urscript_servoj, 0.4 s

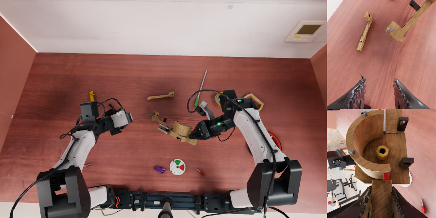R joints 7 96 72 -76 -48 -21, 244 -89 180, -22 73 -65, 30 -58 -76, 20. L joints 10 85 43 -19 44 74, 331 188 119, 47 -63 -62, -88 -37 -30, 32. Camera 47 17 934, 38 2 -93, 4 -100 -1
servoj([0.1167, 1.6726, 1.2516, -1.3342, -0.8462, -0.3751]) # right
rq_move(200) # right
servoj([0.1832, 1.4823, 0.7430, -0.3279, 0.7730, 1.2855]) # left
rq_move(166) # left

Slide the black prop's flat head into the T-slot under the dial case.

servoj([0.1167, 1.6726, 1.2516, -1.3342, -0.8462, -0.3720]) # right
rq_move(255) # right
servoj([0.3492, 1.5415, 0.6198, -0.1737, 0.7517, 1.0363]) # left
rq_move(169) # left
